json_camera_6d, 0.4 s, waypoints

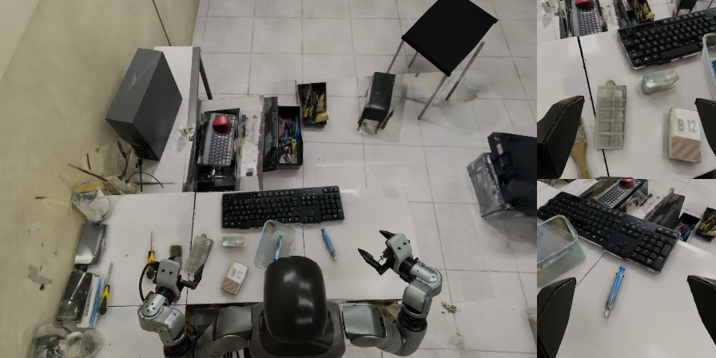R 293 178 881, -55 -40 73, 80 -50 32, 82. L -226 236 869, 27 -48 83, 95 25 -17, 82. Camera 1096, -2 -40 -91
{"right": {"position": [0.293, 0.178, 0.881], "rotation": [-0.242, -0.765, -0.598, 0.802, -0.504, 0.321], "gripper": 0.082}, "left": {"position": [-0.226, 0.236, 0.869], "rotation": [0.126, -0.843, -0.524, 0.953, 0.249, -0.171], "gripper": 0.082}}

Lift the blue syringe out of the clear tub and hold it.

{"right": {"position": [0.192, 0.137, 0.906], "rotation": [-0.335, -0.584, -0.739, 0.468, -0.784, 0.408], "gripper": 0.082}, "left": {"position": [-0.226, 0.236, 0.869], "rotation": [0.126, -0.843, -0.523, 0.953, 0.249, -0.171], "gripper": 0.082}}
